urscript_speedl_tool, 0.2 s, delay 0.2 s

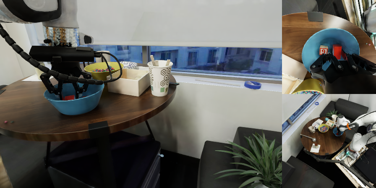R -231 225 450, -10 99 -3, -95 -10 -30, 41. Camera 253, -1 42 91, 100 3 0

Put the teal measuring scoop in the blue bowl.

speedl(in_tool([-0.009, -0.011, -0.229, 0.01, 0.01, 0.02]), a=5)
rq_move(128)
